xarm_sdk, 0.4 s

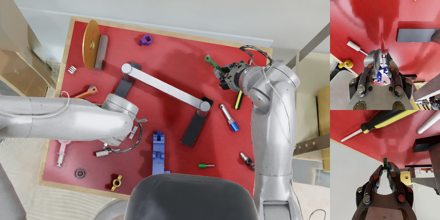R 508 -94 65, 33 40 -85, -82 57 -5, 11. L 320 172 47, 7 6 -100, 95 -31 4, 11. Camera 179 26 1255, 16 2 -99, 13 -99 0
right.set_servo_cartesian([507.8, -93.8, 64.9, -176.7, 31.1, -123.3])
right.set_gripper_position(81)
left.set_servo_cartesian([320.0, 171.5, 47.2, 177.6, -4.7, 71.9])
left.set_gripper_position(81)

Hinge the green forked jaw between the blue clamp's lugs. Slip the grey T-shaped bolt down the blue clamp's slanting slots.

right.set_servo_cartesian([474.5, -88.6, 87.1, -162.7, 34.0, -102.5])
right.set_gripper_position(0)
left.set_servo_cartesian([328.2, 143.6, 72.1, 173.7, -14.0, 56.9])
left.set_gripper_position(0)
